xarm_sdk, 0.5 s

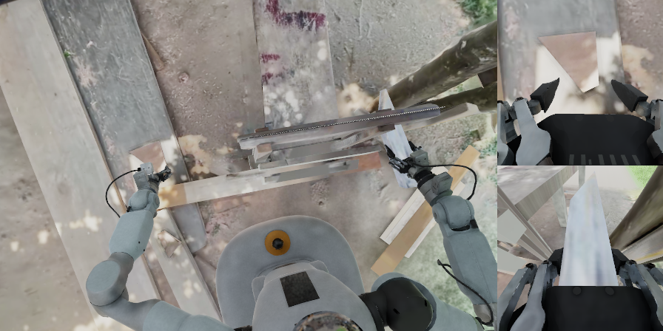R 357 -471 358, 81 10 -57, 13 -99 2, 61. L 519 418 58, 46 -1 -89, -3 -100 0, 91. Camera 349 51 1524, 5 -1 -100, -26 -97 0
right.set_servo_cartesian([356.5, -470.9, 357.8, 178.3, -55.0, 9.1])
right.set_gripper_position(559)
left.set_servo_cartesian([518.6, 417.8, 57.9, -180.0, -27.3, -1.9])
left.set_gripper_position(838)

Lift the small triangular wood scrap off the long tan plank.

right.set_servo_cartesian([230.2, -492.2, 321.8, 179.0, -54.5, 2.0])
right.set_gripper_position(178)
left.set_servo_cartesian([518.9, 417.8, 58.1, -180.0, -27.3, -1.9])
left.set_gripper_position(849)
